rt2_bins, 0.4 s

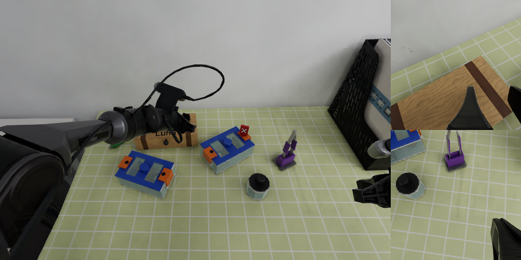R 222 -278 165, 56 6 -82, 11 -99 0, 0. L 483 101 105, 69 -30 -66, -45 -89 -7, 40. Camera 13 42 567, 67 2 -74, 0 -100 -3

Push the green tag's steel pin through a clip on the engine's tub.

0 128 128 128 128 128 128 255 130 165 129 138 150 121 151
